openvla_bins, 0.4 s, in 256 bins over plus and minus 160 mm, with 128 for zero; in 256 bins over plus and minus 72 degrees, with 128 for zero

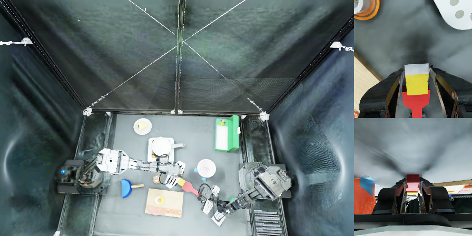R 120 431 1184, -65 -6 76, -53 75 -39, 22. L -4 350 1203, -2 43 90, 53 -76 37, 35. Camera 1263, 3 -43 -90

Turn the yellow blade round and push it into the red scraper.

128 128 128 128 128 128 0 135 132 126 128 128 128 0
